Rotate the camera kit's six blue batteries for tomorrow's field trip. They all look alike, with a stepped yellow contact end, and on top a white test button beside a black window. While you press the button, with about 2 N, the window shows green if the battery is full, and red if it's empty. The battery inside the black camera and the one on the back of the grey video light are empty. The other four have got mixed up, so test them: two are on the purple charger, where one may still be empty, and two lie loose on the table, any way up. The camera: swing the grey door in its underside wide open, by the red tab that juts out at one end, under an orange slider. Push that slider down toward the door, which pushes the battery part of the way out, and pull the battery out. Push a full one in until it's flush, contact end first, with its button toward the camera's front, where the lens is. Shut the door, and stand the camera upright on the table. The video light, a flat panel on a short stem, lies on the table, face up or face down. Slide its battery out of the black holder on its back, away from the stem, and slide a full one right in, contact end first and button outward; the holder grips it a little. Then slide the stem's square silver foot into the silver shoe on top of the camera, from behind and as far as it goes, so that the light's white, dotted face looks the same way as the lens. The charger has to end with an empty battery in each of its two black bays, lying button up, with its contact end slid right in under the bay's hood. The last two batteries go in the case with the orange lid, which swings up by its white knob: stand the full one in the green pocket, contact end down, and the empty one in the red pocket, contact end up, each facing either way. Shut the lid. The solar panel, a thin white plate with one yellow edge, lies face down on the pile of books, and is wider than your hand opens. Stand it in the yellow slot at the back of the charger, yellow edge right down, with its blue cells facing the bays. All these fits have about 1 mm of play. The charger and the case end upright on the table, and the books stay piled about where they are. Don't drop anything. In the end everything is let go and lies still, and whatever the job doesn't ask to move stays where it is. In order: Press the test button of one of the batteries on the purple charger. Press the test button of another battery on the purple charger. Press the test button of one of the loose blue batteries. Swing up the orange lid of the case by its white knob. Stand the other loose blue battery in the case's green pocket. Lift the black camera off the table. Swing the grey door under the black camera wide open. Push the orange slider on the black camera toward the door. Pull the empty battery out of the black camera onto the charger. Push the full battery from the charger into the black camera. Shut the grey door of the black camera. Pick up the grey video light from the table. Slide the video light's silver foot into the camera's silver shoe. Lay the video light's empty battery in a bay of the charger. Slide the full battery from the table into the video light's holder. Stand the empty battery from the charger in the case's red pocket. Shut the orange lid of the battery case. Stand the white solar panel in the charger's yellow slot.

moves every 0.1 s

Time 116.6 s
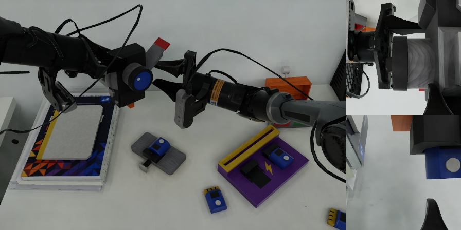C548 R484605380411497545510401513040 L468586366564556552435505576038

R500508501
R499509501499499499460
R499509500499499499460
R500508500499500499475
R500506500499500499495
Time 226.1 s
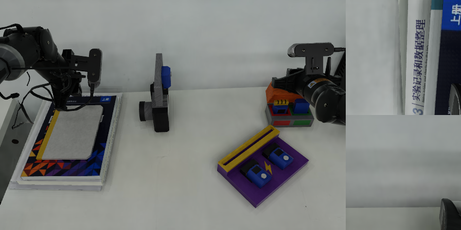C548 R567615389499539592600500501016 L436621384502592539497539408000

R499501467495500500500
R499506467495499500500
R499509468495499500500
R499513470495500500500
R499515473496500500500
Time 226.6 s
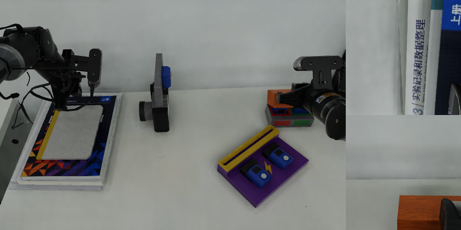C548 R567617377499545589600500501016 L436621384502592539497539408000

R499513480496500500500
R499513484497500500500
R499512487497500500500
R499512487
R499511489
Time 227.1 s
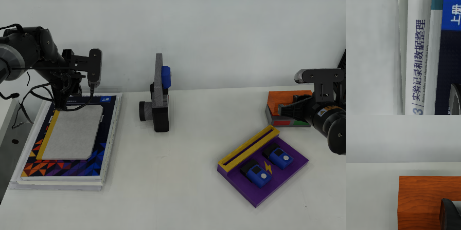C548 R567621371499547588600500501016 L436621384502592539497539408000

R499510491497500500500
R499509493
R499508494
R499508493
R499505496
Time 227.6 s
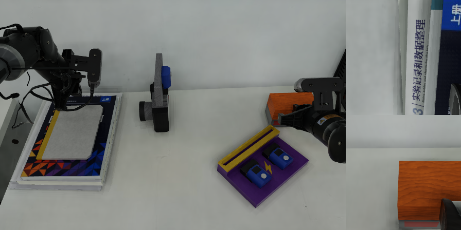C548 R567624368500550587600500501016 L436621384502592539497539408000

hold
hold
hold
R499500499500499500525 L500507501
R499500499500499500525 L500515501
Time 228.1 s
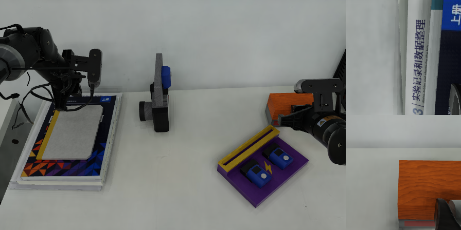C548 R567625368499550587600500501032 L436621384502592540497540408000

R499500500500499500515 L501522501
L501526500
R501495494 L501518500
R502491488500501500500 L502510501
R502488483 L502503494
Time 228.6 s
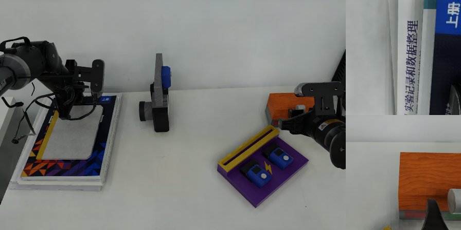C548 R567625365499551586600499502040 L435628384501592540497540408000

R501483482 L501503485
R501486488 L501503478
R499491494 L501504474
R499494498 L501504473
R499495499 L501504473
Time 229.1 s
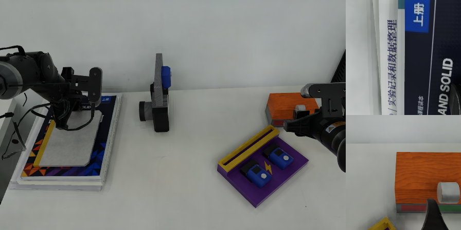C548 R568622362500550587600499500040 L435628376501591541498541409000

R499495499 L501504473
R499495499 L500504472
R499496499 L500504472
R499498500 L500504472
L500504472
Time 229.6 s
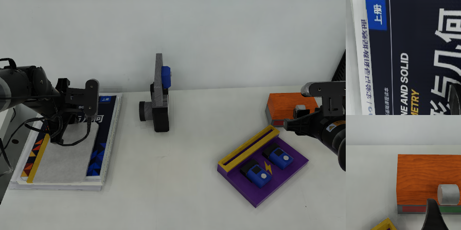C548 R568621362500550587600500501040 L435628367502591541498541409000

L500505472
L500504480
L500504488
L500504493497501500500
L500503495
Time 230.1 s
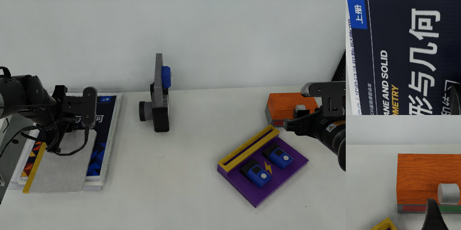C548 R568621362500550587600500501040 L435628362502591542498542409000

L500495498
L500486501
L500476502
L500469504
L506472491499499501500
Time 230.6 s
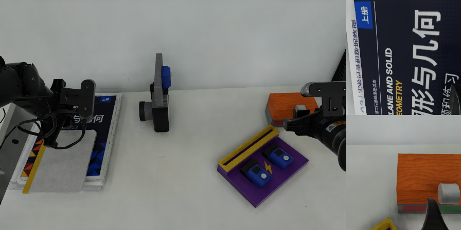C548 R568621362500550587600500501040 L435623361502593538498538407000

L513477477498498501500
L514485473497498501500
L516493467495497502500
L516497463494495503500
L516498460494494503500
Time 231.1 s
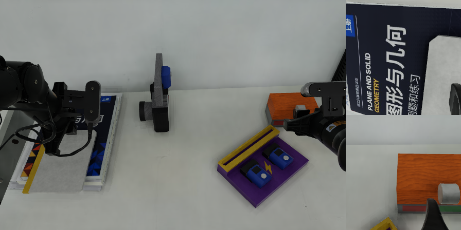C548 R568621362500550587600500501040 L441618349499594533502533406000

L513500458494492504514
L509502457495490506507
L507504457495489507500
L503504457496488508504
L500504457498486509507
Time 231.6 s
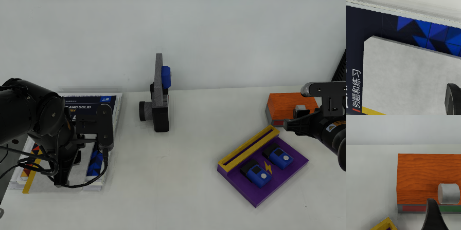C548 R568621362500550587600500501040 L445620331488596525513527405009

L497503463499487509500
L493503465503486511509
L490503466505484513508
L488502469510483514512
L486500475513483514508
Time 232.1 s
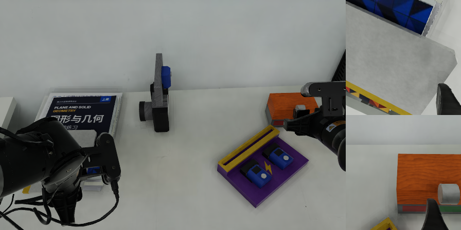C548 R568621362500550587600500501040 L443622316469592525528534410024

L487498484517485512512
L489496491520486511508
L493495498523489508506
L496494503524491507500
L502494508525493504500
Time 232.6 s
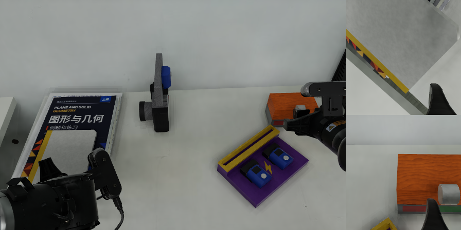C548 R568621362500550587600500501040 L441622312454578541537560429035

L508495512526495502500
L511498513521497501500
L511500512515499500500
L509501510510500500500
L507501508508500501500
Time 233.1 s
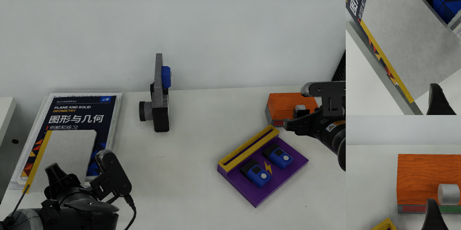C548 R568621362500550587600500501040 L445623316453568556540573445035

L507502507507500501500
L507502507506501501500
L507501507506501501500
L506500506505501501500
L504499505504501501500
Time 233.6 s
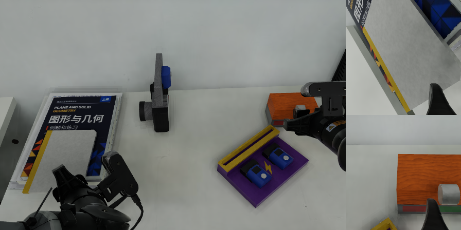C548 R568621362500550587600500501040 L447625317453566559541575449035

L502498504503501501500
L502497503
L501498503
L501498502
L501498502
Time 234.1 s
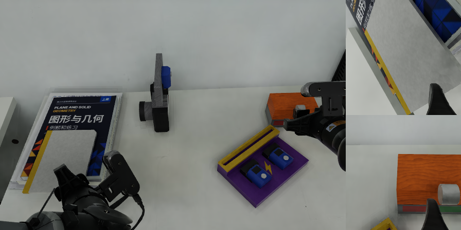C548 R568621362500550587600500501040 L448624318453564561541576450035

L500498501
hold
hold
hold
hold
L496505507
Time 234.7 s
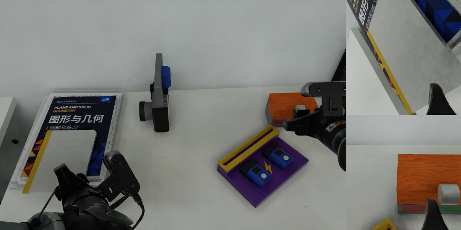C548 R568621362500550587600500501040 L448624318453563561540577451035

L492509514
L491512517
L491513516
L493512512
L495510510
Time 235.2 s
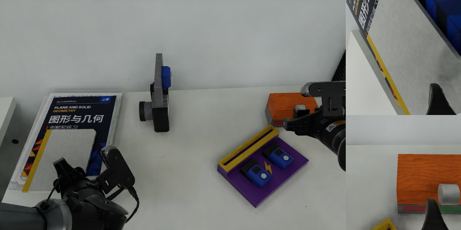C548 R568621362500550587600500501040 L444628324452563562539578451035

L497507505
L499505502
L500504501
L500503500
L500503500500499499477
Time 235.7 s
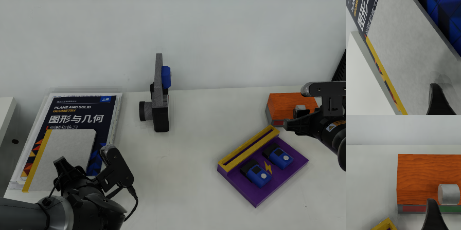C548 R568621362500550587600500501040 L444629325453563562539578451030

L500503500500499499477
L500502500500500499487
L500502499499500499492
L500502499499500500492
L500502499499500500492
L500502499
L500502499
L499496500
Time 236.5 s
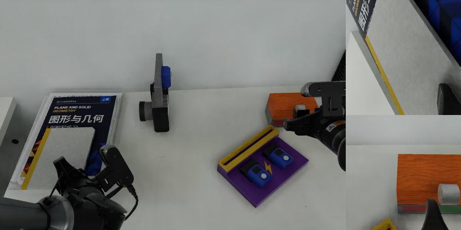C548 R568621362500550587600500501040 L444629325453562562540578452020

L499489500
L498484501499500500489
L499479502
L499477503
L498476504
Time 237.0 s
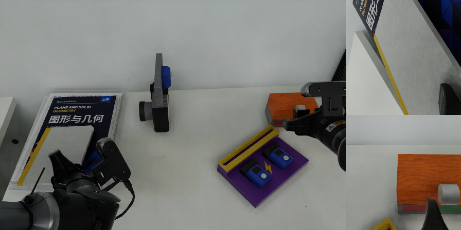C548 R568621362500550587600500501040 L443624325453563561539577450018

L498476504
L497476503
L496476504
L496476505
L495476506501499500490
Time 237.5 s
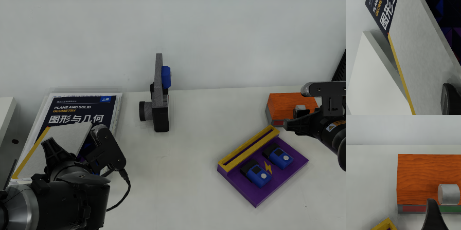C548 R568621362500550587600500501040 L442616327453564561539577449014

L494475507
L493476507501499500493
L493478506501499500494
L493478506501499499490
L493478506501498499490
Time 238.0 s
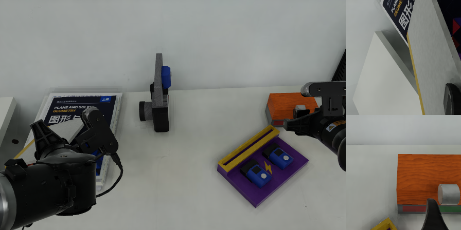C548 R568621362500550587600500501040 L440609330453563562538578450010

L493478506501498499491
L494479506
L495484503
L497489501
L498488499
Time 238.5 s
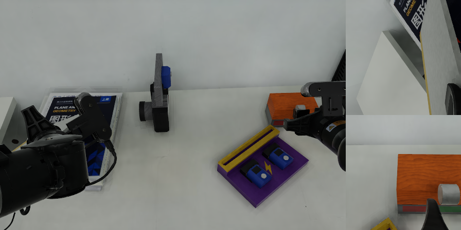C548 R568621362500550587600500501040 L438604333453563562538578450007

L499484498
L499479498
L499477498
L499482498
L498485499
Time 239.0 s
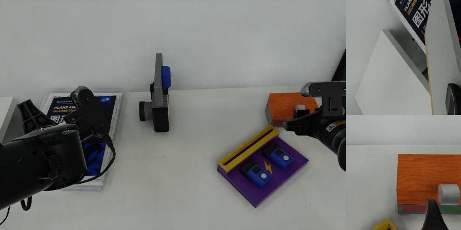C548 R568621362500550587600500501040 L438601332454565560540576449006

L498486500
L498486501503499501495
L498486501503499501495
L498487501503499501495
L498489500
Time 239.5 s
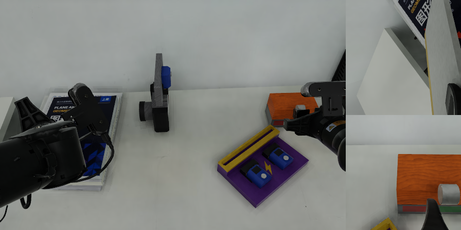C548 R568621362500550587600500501040 L438599332453564560540576449006

L499493500
L500496501
L500498501
hold
hold
hold
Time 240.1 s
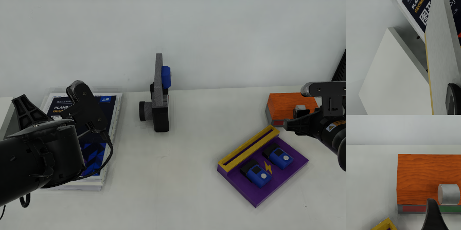C548 R568621362500550587600500501040 L437598332452563561540577451006

hold
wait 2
L505491496501499492495
L510481492501498484495
L519481490499499478495
L525487489495500476495
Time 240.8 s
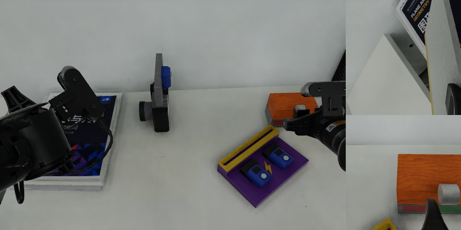C548 R568621362500550587600500501040 L441591330462569562551571452006

L533495490492503476495
L539498492491505475495
L544498494491507475495
L548497497491508475495
L552495500493509475495
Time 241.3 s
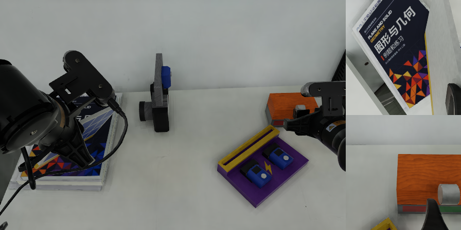C548 R568621362500550587600500501040 L455589326489584553566546440006

L553494503493509476495
L541497504495507482495
L541497505496507482495
L544495507496507481495
L540495508497507483495
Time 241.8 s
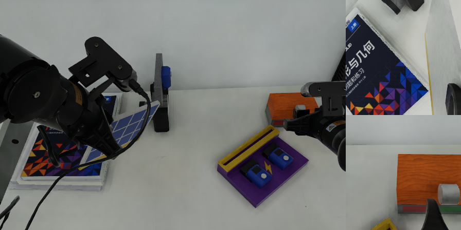C548 R568621362500550587600500501040 L470587326513588545568525431006

L543493509497507482495
L546492510497507480495
L542492511498506482495
L544492513498506481495
L546491515497505480495
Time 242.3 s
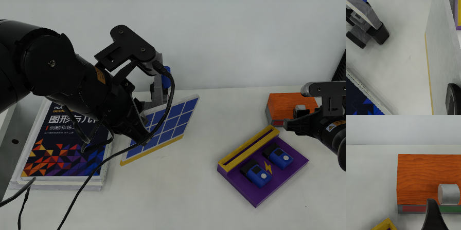C548 R568621362500550587600500501040 L484586328535586537564507423006

L542491516498504481495
L543492518498504480495
L544493521498503479495
L542494522498503480495
L541497526497501480495
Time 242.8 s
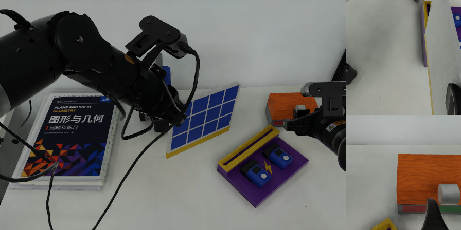C548 R568621362500550587600500501040 L500585333555579528557489419006

L540501529496500480495
L537503531496499481495
L533510531496497483495
L529517532495496485495
L525519530495495487495
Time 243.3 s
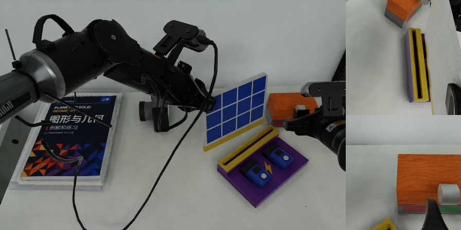C548 R568621362500550587600500501040 L513592342569570521553472420006

L519522525495495490495
L513520519496495492495
L509517515498496494495
L507513513498496495495
L505508511499496496495
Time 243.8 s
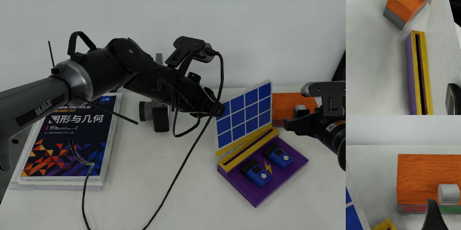C548 R568621362500550587600500501040 L517601346572567518552466422006

L504507508499496496495
L503506507500496496495
L503507506500496496495
L502509505499496497495
L503510504499496497495
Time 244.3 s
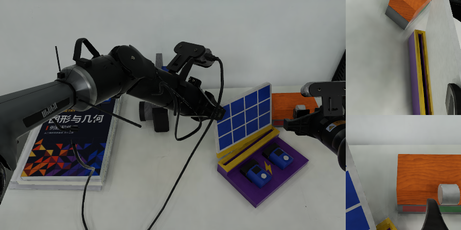C548 R568621362500550587600500501040 L518604347572567519553465422006

L503510503499496497495
L504508502499497497495
L503505503499497497495
L503502503499497498495
L502501504499496498495
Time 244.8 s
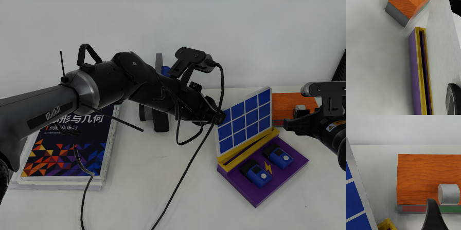C548 R568621362500550587600500501040 L518606347572566519553465422006

L502501504499496498495
L502501504499496498495
L501501504499497498495
L501501503498497498495
L501501502498498498495
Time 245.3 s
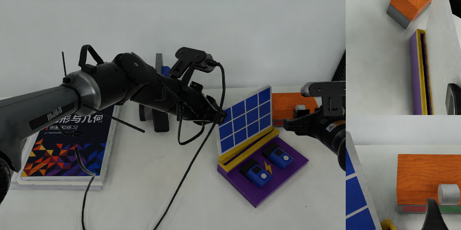C548 R568621362500550587600500501040 L519607347573566520554465423006

hold
hold
hold
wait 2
L498502500
L497504499501499500495
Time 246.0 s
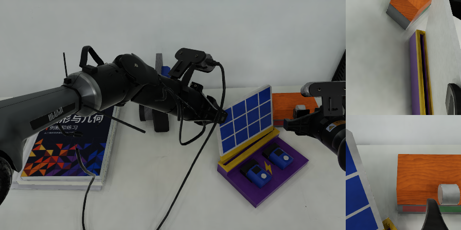C548 R568621362500550587600500501040 L519607347573565520554463425006

L498507499
L499507499502499499495
L500506499
L501506498
L502503499
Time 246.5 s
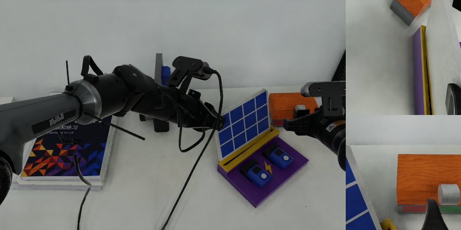C548 R568621362500550587600500501040 L518610347573564522556462426006

L502501499
hold
hold
hold
L503500500
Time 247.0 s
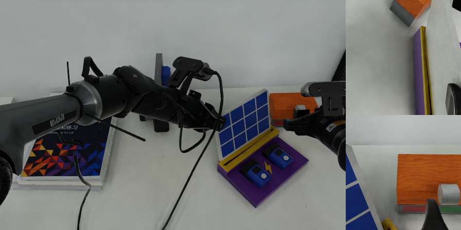C548 R568621362500550587600500501040 L518611347573564523555463425006

L504501501
L506501503
L507501504
L506501503
L504500501
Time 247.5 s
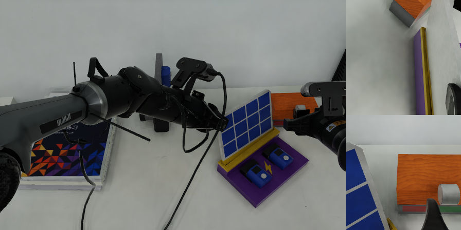C548 R568621362500550587600500501040 L520612348573564522555463425006

L502500500
L502501499
L502502499
L502504498
L501506497501500499495
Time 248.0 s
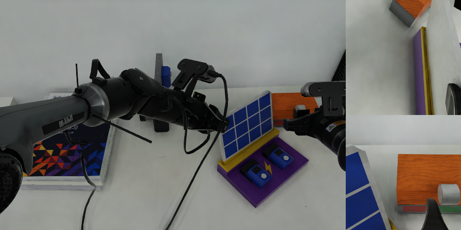C548 R568621362500550587600500501040 L520613347573564523555463425006

L501507496
L501507496501500498495
L501505496502499497495
L500505496502499497495
L500504497502499498495
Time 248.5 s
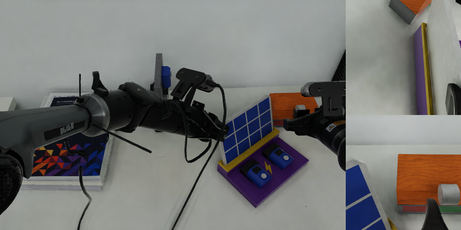C548 R568621362500550587600500501040 L520616346575562525555463425006

L500503497502500498495
L500502497
L500501498
hold
hold
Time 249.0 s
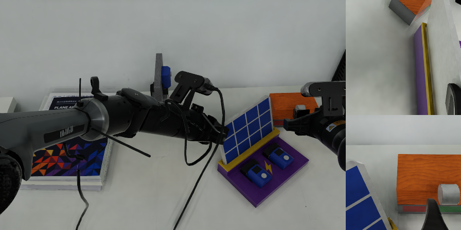C548 R568621362500550587600500501040 L520617346576560526555463425006

hold
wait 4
L500500499500500500529
L500500499500500500529
L500500499500500500521
hold
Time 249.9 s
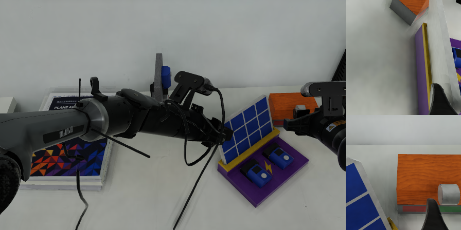C548 R568621362500550587600500501040 L520617346575560527555464425033

hold
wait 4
L491493497
L482486494
L475481492
L471480492
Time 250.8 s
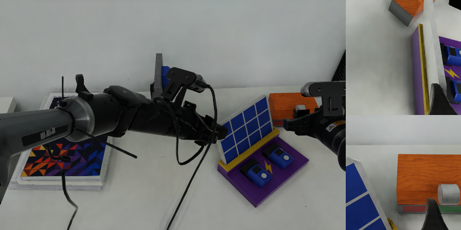C548 R568621362500550587600500501040 L515612344576559527555464424033

L479488494
L488496496
L495501498
L498503498
L498502499
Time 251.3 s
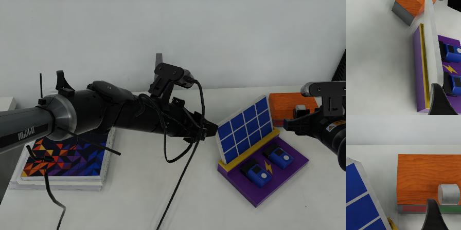C548 R568621362500550587600500501040 L512609343576559527555464425033

L498502499
L498502499
hold
hold
hold
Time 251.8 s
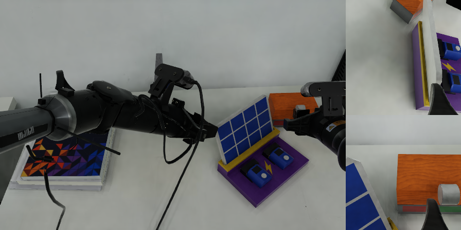C548 R568621362500550587600500501040 L511609342576560526555464424033

hold
hold
hold
hold
hold
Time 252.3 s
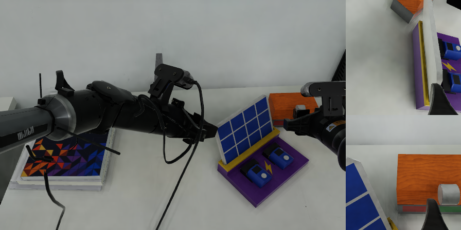C548 R568621362500550587600500501040 L511609342576560526555464425033

hold
hold
hold
hold
hold
